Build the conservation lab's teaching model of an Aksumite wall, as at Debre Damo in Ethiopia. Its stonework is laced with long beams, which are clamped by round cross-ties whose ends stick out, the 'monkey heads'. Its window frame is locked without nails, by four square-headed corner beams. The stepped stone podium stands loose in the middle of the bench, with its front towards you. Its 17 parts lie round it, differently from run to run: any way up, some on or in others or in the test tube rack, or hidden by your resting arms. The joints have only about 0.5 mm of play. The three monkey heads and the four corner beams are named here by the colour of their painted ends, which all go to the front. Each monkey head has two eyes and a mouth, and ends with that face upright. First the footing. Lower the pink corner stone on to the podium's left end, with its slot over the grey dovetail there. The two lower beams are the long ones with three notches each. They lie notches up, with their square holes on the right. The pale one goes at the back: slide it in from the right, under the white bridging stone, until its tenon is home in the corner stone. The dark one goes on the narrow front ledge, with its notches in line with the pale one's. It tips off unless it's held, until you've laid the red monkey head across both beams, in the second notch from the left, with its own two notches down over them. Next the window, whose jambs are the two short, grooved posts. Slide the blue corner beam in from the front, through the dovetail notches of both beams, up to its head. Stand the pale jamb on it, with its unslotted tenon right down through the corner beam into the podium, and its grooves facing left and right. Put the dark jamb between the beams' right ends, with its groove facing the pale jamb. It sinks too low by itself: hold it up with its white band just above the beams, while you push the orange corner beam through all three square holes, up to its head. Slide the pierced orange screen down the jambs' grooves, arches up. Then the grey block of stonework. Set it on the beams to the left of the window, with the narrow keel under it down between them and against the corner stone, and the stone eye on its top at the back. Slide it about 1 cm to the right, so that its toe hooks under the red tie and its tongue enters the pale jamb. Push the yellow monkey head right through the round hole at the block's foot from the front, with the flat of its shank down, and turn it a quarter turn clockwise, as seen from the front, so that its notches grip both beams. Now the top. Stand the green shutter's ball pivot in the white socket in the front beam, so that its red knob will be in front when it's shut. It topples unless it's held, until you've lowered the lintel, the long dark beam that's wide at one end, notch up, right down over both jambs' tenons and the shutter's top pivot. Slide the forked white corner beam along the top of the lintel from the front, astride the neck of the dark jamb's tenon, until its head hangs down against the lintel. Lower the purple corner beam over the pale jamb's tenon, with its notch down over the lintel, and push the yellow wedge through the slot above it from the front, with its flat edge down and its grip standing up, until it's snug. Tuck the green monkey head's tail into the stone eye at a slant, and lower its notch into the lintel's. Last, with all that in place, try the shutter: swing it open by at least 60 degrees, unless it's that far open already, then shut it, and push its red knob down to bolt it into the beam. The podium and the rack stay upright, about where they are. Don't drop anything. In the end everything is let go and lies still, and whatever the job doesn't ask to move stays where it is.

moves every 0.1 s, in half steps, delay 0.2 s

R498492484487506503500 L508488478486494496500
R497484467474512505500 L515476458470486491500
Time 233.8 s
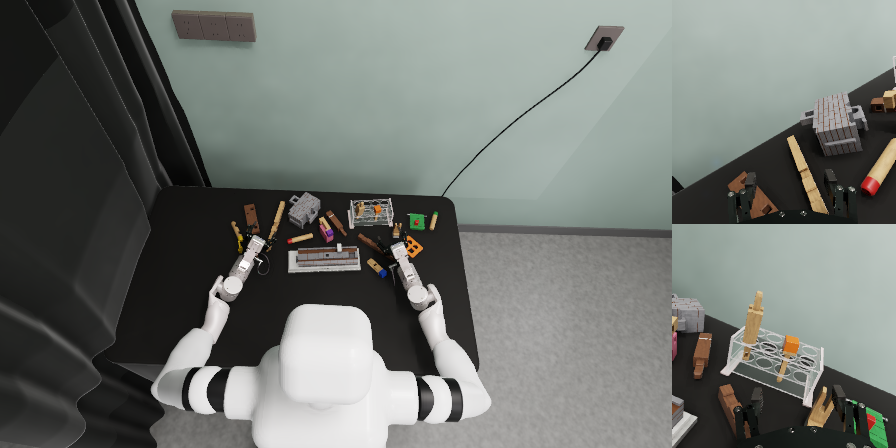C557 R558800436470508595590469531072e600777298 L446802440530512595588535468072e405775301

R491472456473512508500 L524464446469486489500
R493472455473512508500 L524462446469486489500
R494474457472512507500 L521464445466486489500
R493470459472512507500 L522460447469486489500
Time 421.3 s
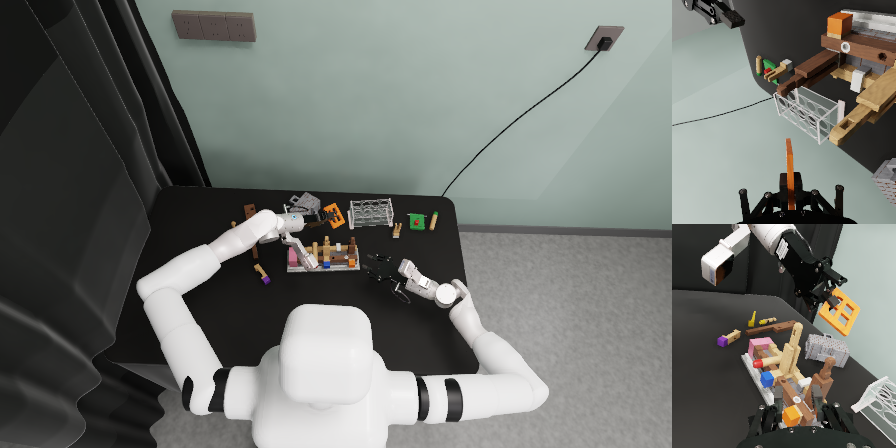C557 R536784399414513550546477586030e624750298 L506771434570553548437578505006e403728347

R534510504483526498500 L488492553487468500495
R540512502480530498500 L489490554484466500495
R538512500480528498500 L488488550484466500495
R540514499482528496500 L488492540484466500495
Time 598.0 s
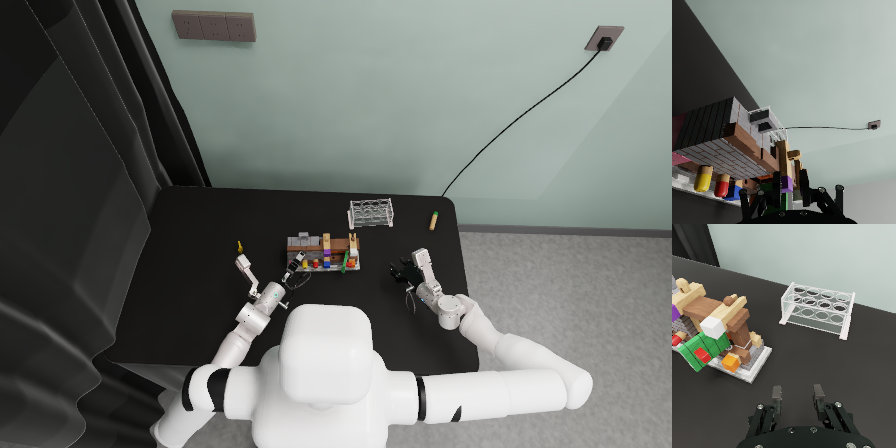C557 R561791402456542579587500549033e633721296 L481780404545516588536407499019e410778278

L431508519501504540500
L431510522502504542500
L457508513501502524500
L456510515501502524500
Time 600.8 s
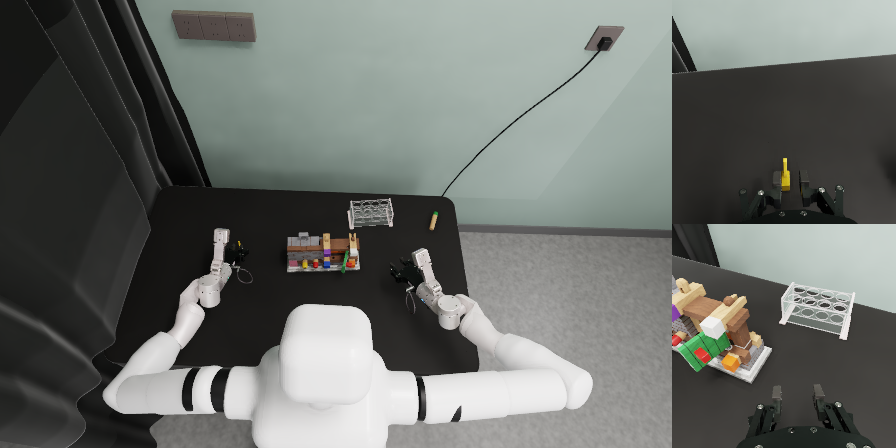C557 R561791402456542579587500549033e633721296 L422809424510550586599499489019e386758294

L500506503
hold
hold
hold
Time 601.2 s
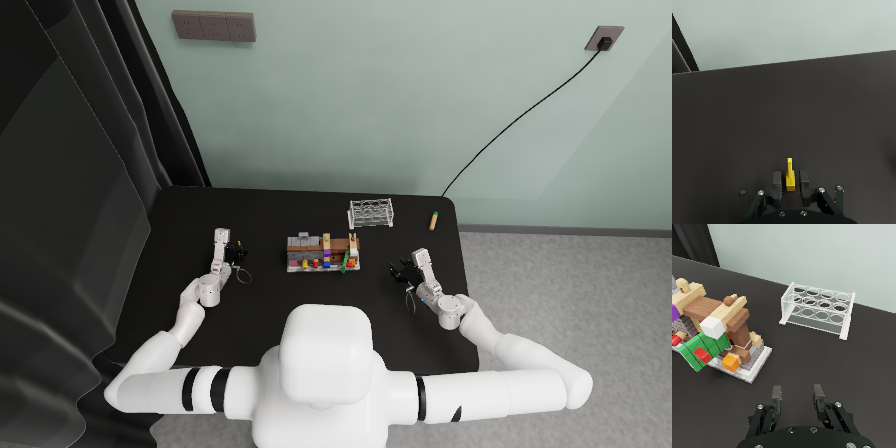C557 R561791402456542579587500549033e633721296 L421810424509551586599501489019e386758295

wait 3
L501506512
L503512520
L503512520
L502510516
L501510514
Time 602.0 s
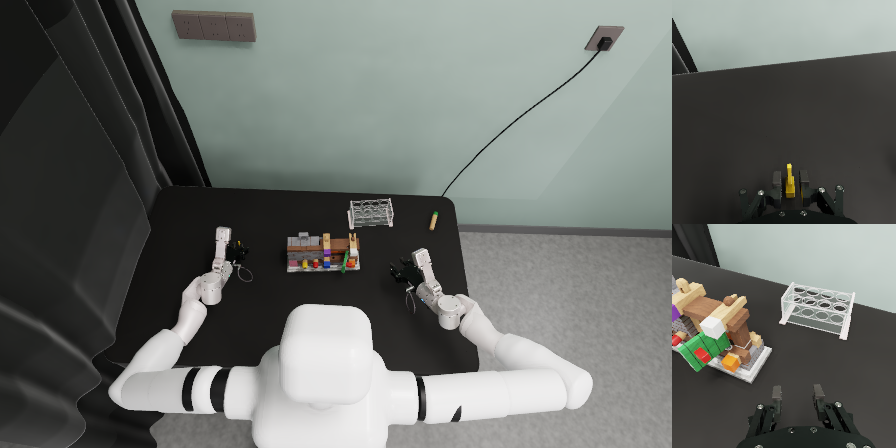C557 R561791402456542579587500549033e633721296 L422811427509550586599501489019e388760297

L503510513
L502506509
L501506507
L500508510
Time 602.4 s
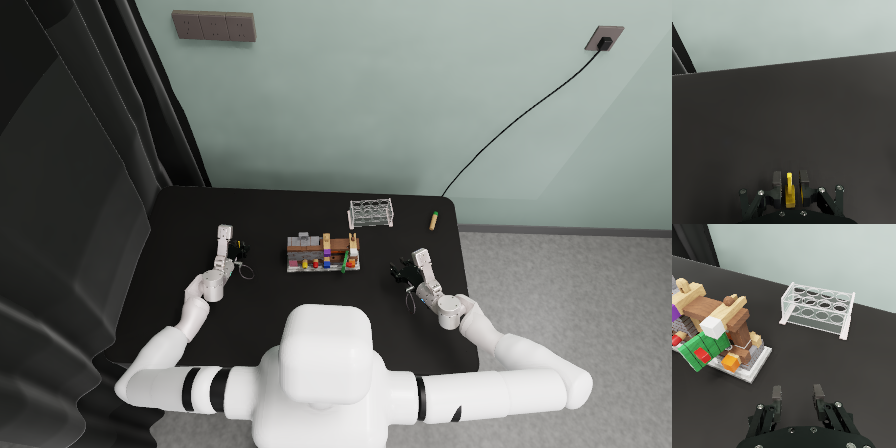C557 R561791402456542579587500549033e633721296 L423813430509550586599501489019e390762299

L501508512
L501504507
L500502503500502500481
L500502500500502500481
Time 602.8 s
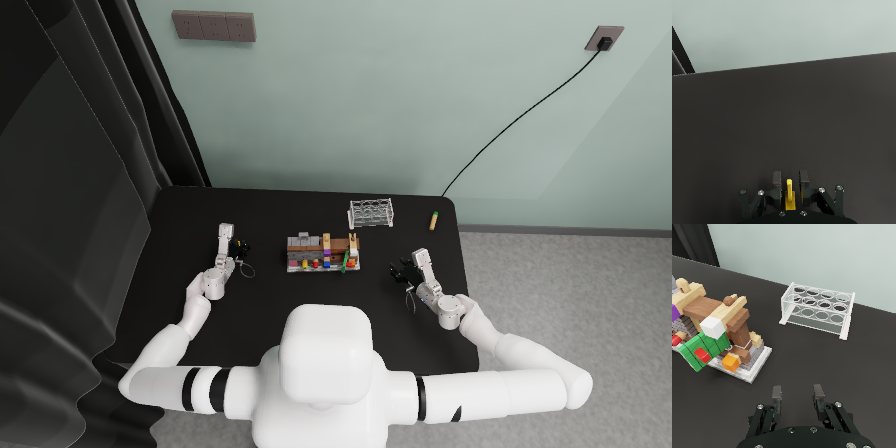C557 R561791402456542579587500549033e633721296 L423814432509550586599501489019e391763301

L497502500500500500491
hold
hold
hold
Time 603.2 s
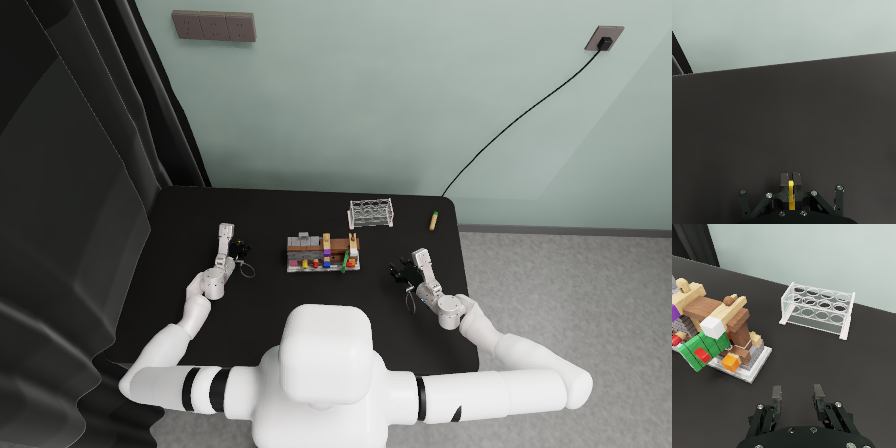C557 R561791402456542579587500549033e633721297 L423814432510550586599501489004e390762301

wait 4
R486494498513492494492 L500478497
R470488498527484489492 L499458493
R467494493527484489494 L514440486498500494497
R469496494524484491500 L527436479496500488497
R478498495516488495500 L526448485499502488497
R483498498516492495500 L526450482497502487497
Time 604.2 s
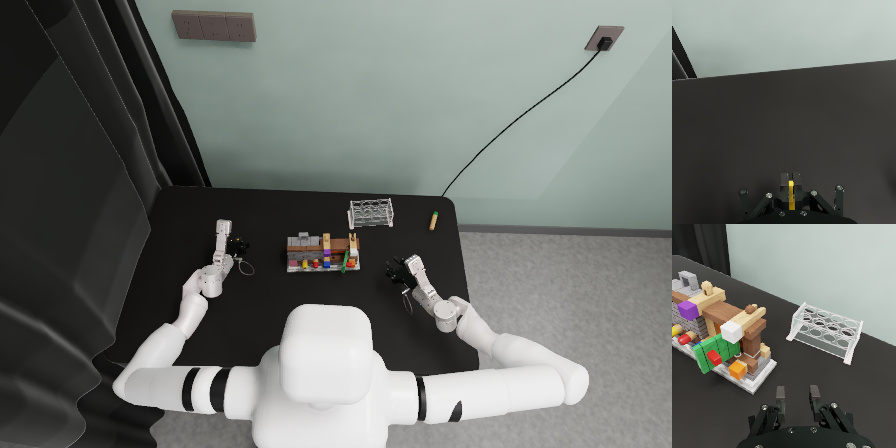C557 R555788402450531581581485556025e632722299 L424806430510551585599497489004e388760299

R480494498518490494500 L534448476495500484497
R478496495518488494500 L540438476494500482497
R488498497512492496500 L528460483496500488497
R486500498511492494500 L530458486497500487497
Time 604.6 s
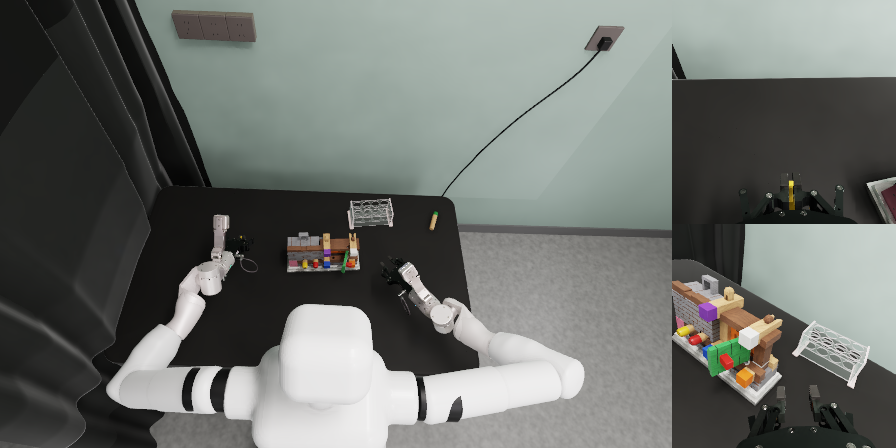C557 R550786401444521580575472560025e631724302 L431794425517553583598484490004e386758297

R480494498518490494500 L541456478494500479497
R476492496521488494500 L551444478494502477497
R488500497511492494500 L533466484497502487497
R486498498513492494500 L537470486495500484497
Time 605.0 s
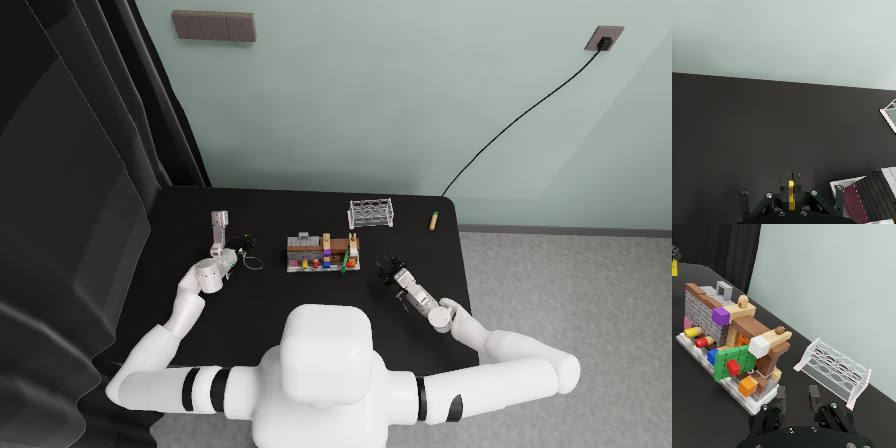C557 R546784401439514578569461561025e631725305 L438786422523554581595472491004e387759297

R478492497521488491500 L554468481490498475497
R478496497518488494500 L553464484494500477497
R478494497519488492500 L556464484496502475497
R472492497524486491500 L565468482492500471497
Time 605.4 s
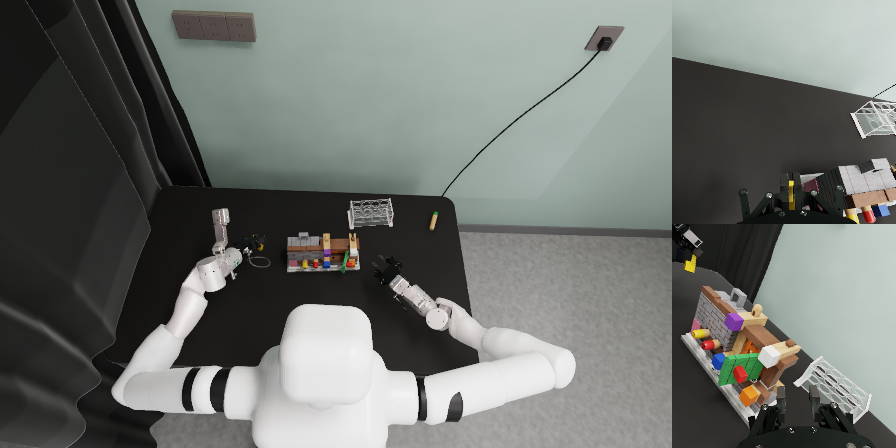C557 R543783400435509575563452561025e630726308 L445781419529555579592460494004e389761297

R478494497518488494500 L553472486494500477497
R479494499518488494500 L551470488496500475497
R474488500525486493500 L559468484492500471497
R480492500521490494500 L553474486494500477497
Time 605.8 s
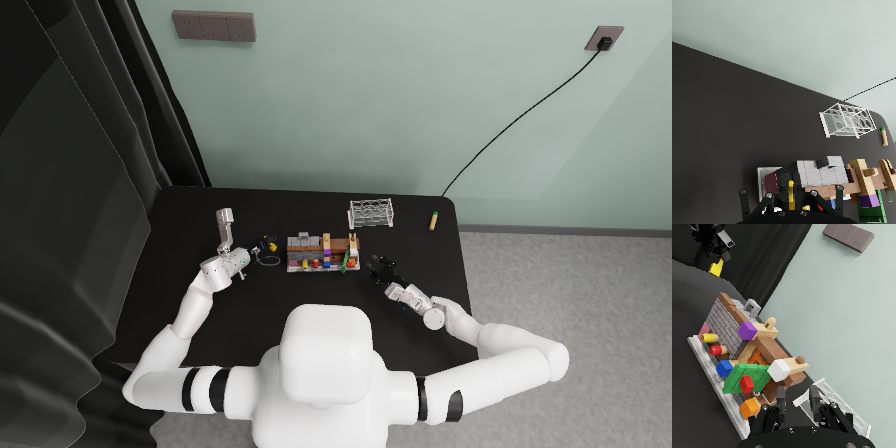C557 R538782399428502569555440559025e628728311 L455776415538553576583444497004e393766298

R480492500519490492500e493516511 L551470488496500475497e531528506
R473490498524486491500 L562470482492500471497
R479490499519488495500 L550474486494500477497
R479492499519488492500 L553474486494500477497
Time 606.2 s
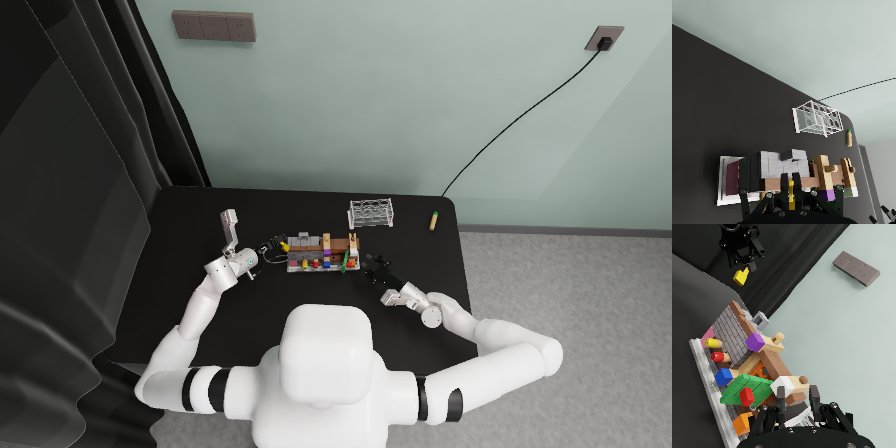C557 R532780399421494561545427551025e626731315 L467771412549548573569428502004e399771300

R474488500525486490500 L565472482491500469497
R478488502519490495500 L554474485493502475497
R478488502521488494500 L556484487493500475497
R470488498525484490500 L566486486491498469497
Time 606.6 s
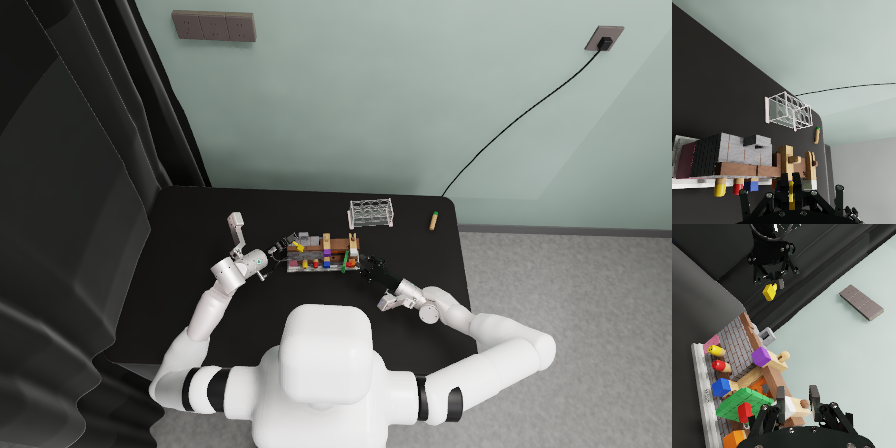C557 R528778398416491553537418544025e624733319 L478767409557543570556417506004e405775300

R478488502518490494500 L554492485494502477497
R480486503519490495500 L551506490493502478497
R477488500522488493500 L555516492492500473497
R478488502521488494500 L554520491491500476497
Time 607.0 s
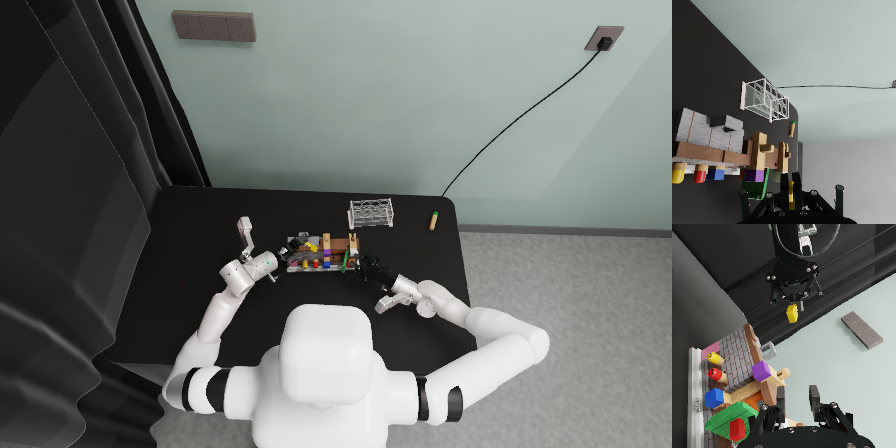C557 R523777397410488543528410534025e622734322 L488765407563536569541409510004e412779300

R484490502516492495500 L541522493494500482497
R487492503512494496500 L534518498494500487497
R488492501510494497500 L527520499494500489497
R491492502509496498500 L522512498497500490497
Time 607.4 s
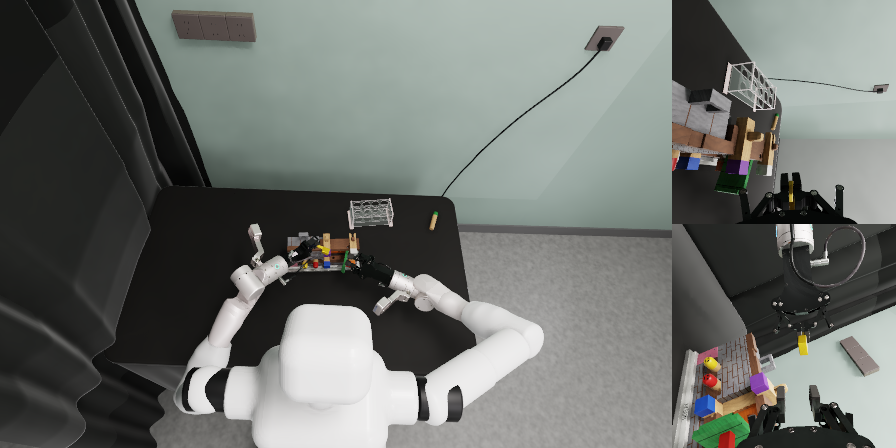C557 R519775397407488535522406525025e620734325 L496769407567530567528405515004e417782297

R494492502509496498500 L519512498497500490497
R494494502506498498500 L516510498497500492497
R495494504506498498500 L514510499498500494497
R496494501506496498500 L514508499498500494497
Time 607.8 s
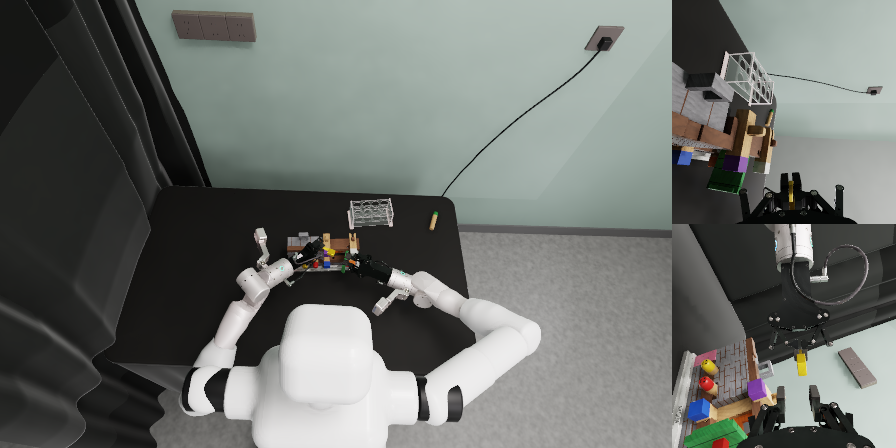C557 R517775396406487532520404521025e619735326 L500771407569528567522404516004e420784296

R494494502507498499500 L516510498497500492497
R497494502 L512506499
R498496501 L506504498
hold
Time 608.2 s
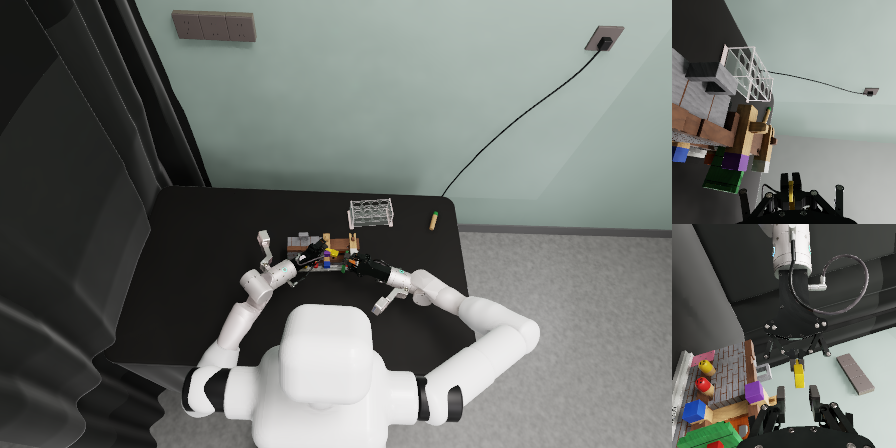C557 R516774396405487530519403518025e618735327 L502773407570526567519403518004e422784295

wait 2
R484496505
R471494508
R472494504
R478494505
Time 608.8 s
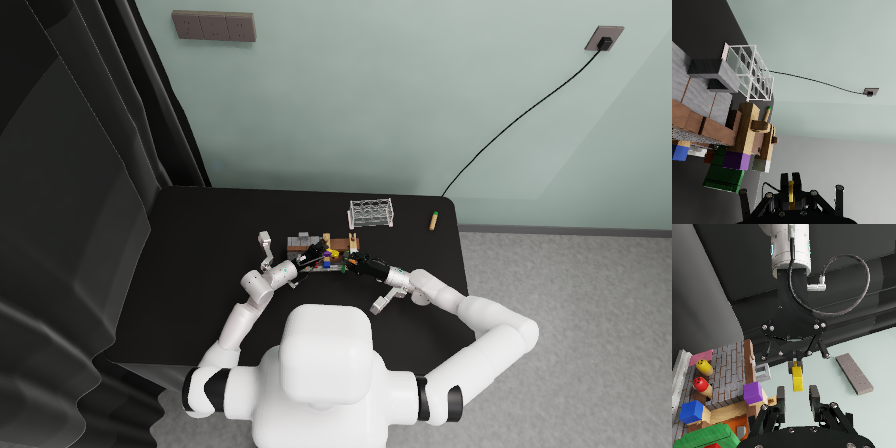C557 R515774397406487530519403517025e618735328 L502773406570526567518403518004e422784295

R481494508498498501500
R481494505
R487496506
R488496507
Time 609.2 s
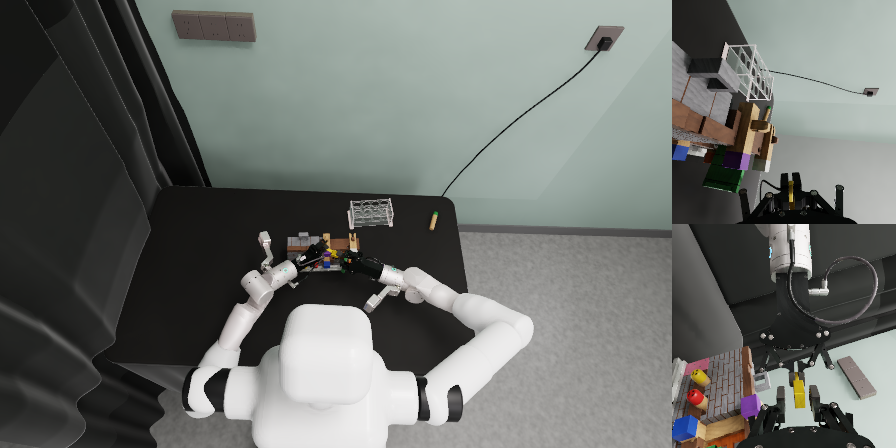C557 R510773398405487529519404518025e616736330 L502773406570526567518403518004e422784295

R488496507
R485496507
R489496506
R495496504500502500475
